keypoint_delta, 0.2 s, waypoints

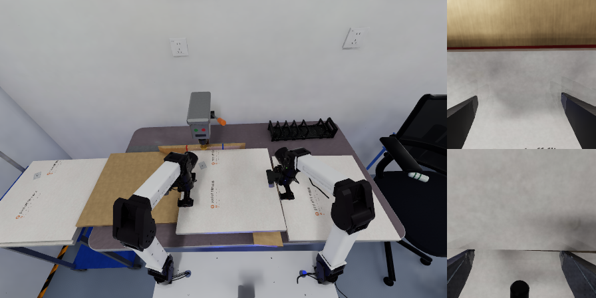R 238 783 437, -11 99 -2, -2 2 100, 87. L -169 753 398, 0 100 -2, -4 2 100, 87. Camera 863, -2 75 67, 100 3 0

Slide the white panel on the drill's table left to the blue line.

R450500501484497494477497503 L500500500500500505500500496
